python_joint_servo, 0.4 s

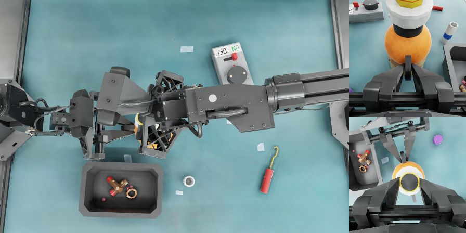R joints 7 23 -15 -11 55 23, -29 79 178, 10 39 -92, 98 -22 1, 31. L joints -10 4 71 -15 -50 3, -32 130 67, 0 -89 -45, -100 -2 4, 10. Camera -151 35 781, 20 -2 -98, 0 -100 2
right.servo_j([0.123, 0.400, -0.266, -0.195, 0.952, 0.399])
right.gripper.move(0.031)
left.servo_j([-0.183, 0.063, 1.241, -0.255, -0.865, 0.052])
left.gripper.move(0.010)

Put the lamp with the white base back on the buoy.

right.servo_j([0.122, 0.381, -0.246, -0.195, 0.942, 0.396])
right.gripper.move(0.000)
left.gripper.move(0.000)
